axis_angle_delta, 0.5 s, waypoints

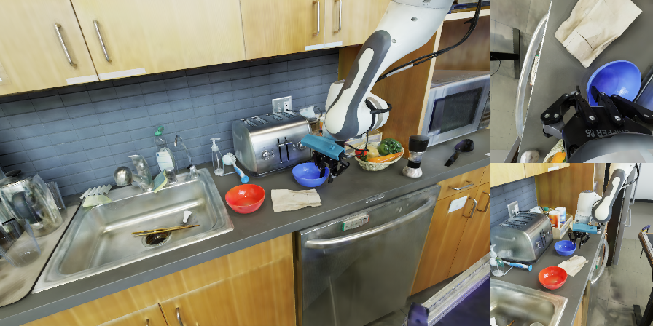R 541 27 43, 15 3 -99, 97 18 15, 34. Camera -24 598 493, 83 -37 -42, -46 -88 -12

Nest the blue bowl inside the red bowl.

position: 0.4 0.1 0.2; rotation: -0.61 -0.11 0.79 0.2; gripper: 0.0
